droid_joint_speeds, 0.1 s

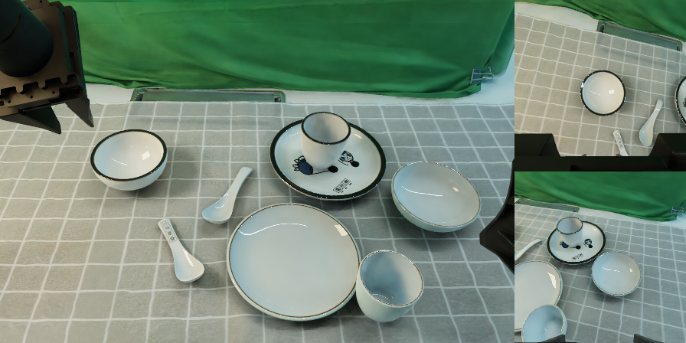R joints 12 48 43 -32 -1 -1, 256 -239 174, 78 20 -60, 25 -97 0, 74. L joints -11 93 92 -57 -4 -22, 370 226 205, 54 -3 -84, 18 -97 15, 34. Camera 8 30 519, 69 -2 -73, 1 -100 3

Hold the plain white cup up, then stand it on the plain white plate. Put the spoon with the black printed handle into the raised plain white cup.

[0.42, -0.48, -0.56, 0.26, 0.04, 0.07, 0.00, -0.25, 0.44, 0.32, -0.30, -0.11, -0.54, 0.55]
